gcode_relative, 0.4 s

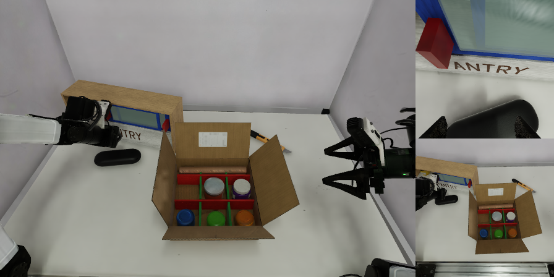R 190 -279 274, 31 85 -42, -94 33 0, 85. L 452 313 105, 72 -11 -69, -16 -99 0, 68. Camera -183 -18 678, 74 0 -67, 2 -100 2

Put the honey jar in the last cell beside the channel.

T1 G91 G1 X0.0 Y0.0 Z0.0 A0.0 B0.0 C0.0 S86.0
T2 G91 G1 X11.5 Y53.4 Z-8.7 A-1.4 B-8.8 C4.8 S68.6
